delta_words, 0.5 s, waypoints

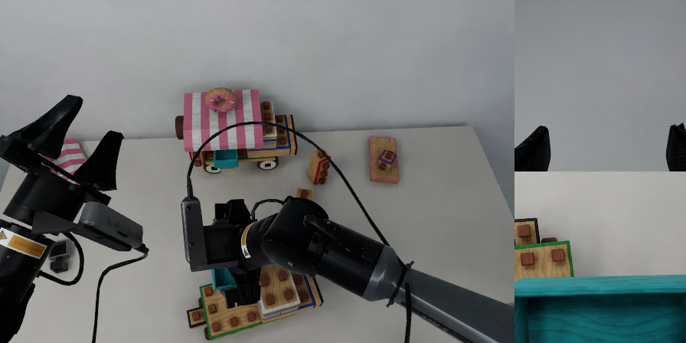R -52 582 214, -42 88 21, -14 -29 95, 95. L -188 345 284, 37 -20 91, 30 95 9, 65. Camera 800, 0 84 54, 100 0 0

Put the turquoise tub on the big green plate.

R right 3 down 62 near 56 tipnear 12 ccw 5 tipright 8 close 41 L tipaway 0 open 1
